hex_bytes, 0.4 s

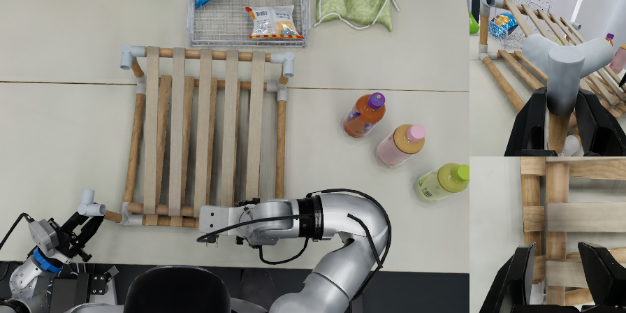R 6 886 119, -24 94 24, 6 -23 97, 36. L -262 838 123, 67 -3 74, 71 -26 -65, 21. Camera 947, 0 96 26, 100 0 0

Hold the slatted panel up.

7EF8038898117FA82998D8007FF8027F5809807D11
